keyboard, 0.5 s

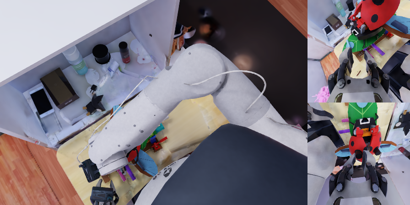R -114 905 97, 0 100 10, -44 -8 89, 18. L -175 979 -2, -4 45 89, 98 21 -6, 32. Camera 1150, 0 95 30, 100 0 0

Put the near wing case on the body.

R> d6 f11 w9 k6 q4 j9 x18
